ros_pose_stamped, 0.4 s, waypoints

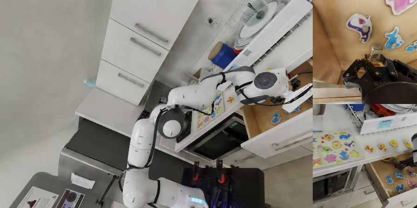R 602 -365 -144, 44 27 -86, -52 86 1, 53. Camera -26 -774 567, 49 86 -16, 31 -34 -89
pose: {position: {x: 0.6018, y: -0.3650, z: -0.1437}, orientation: {x: -0.257, y: 0.928, z: 0.074, w: 0.258}}
gripper: {position: 0.0527}

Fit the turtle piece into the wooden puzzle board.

pose: {position: {x: 0.5758, y: -0.3766, z: -0.1171}, orientation: {x: -0.259, y: 0.940, z: 0.063, w: 0.211}}
gripper: {position: 0.0529}
